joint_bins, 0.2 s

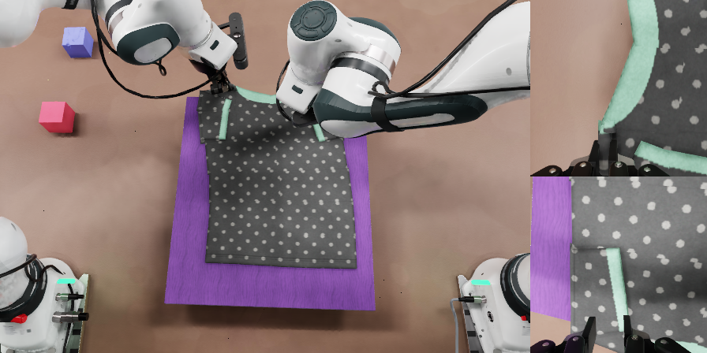R joints 21 14 31 -119 -24 129 -123, 392 -100 168, 14 -12 -98, -16 98 -14, 29. L joints 20 39 -63 -118 40 141 19, 470 113 123, 2 -22 -97, -99 -11 0, 12. Camera -96 7 1032, 34 1 -94, 0 -100 -1

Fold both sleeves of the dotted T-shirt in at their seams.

128 128 128 128 128 128 128 83 128 128 128 128 128 128 128 0
